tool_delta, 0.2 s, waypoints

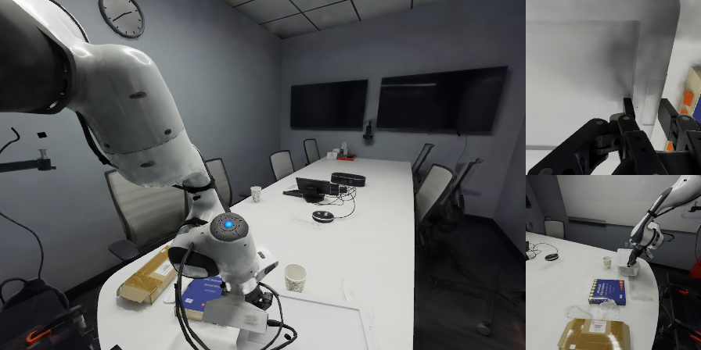R -38 517 469, 8 94 33, -98 0 22, 29. Camera 649, 0 26 96, 100 1 0

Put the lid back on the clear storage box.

R500500500500500500520
